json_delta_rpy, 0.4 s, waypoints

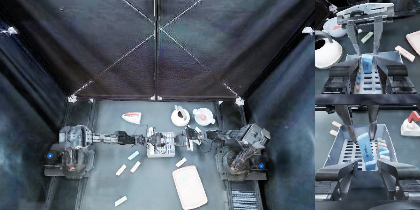R 117 -109 91, -4 92 -38, 100 4 -2, 32. L 108 -63 115, 14 -89 -44, -98 -7 -16, 20. Camera -211 -2 1252, 44 0 -90, 1 -100 1

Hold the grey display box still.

{"right": {"position": {"x": -3.1, "y": -1.9, "z": -7.8}, "rotation": {"roll": -1.6, "pitch": -0.3, "yaw": 0.4}, "grip": 0.54}, "left": {"position": {"x": 3.2, "y": -2.8, "z": -14.9}, "rotation": {"roll": 0.8, "pitch": 0.6, "yaw": 0.6}, "grip": 0.00}}
